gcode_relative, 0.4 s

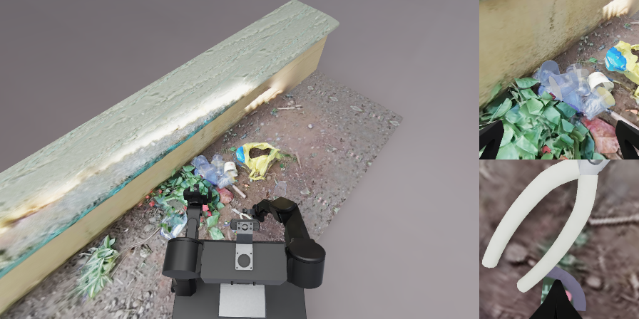R 396 -82 15, 0 25 -97, 100 1 0, 0. L 439 238 325, 92 1 -38, 0 -100 -4, 99. Camera -165 29 1596, 53 0 -85, 3 -100 2

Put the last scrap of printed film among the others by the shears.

T1 G91 G1 X-1.0 Y-16.6 Z1.0 A0.3 B0.0 C-0.4 S0.1
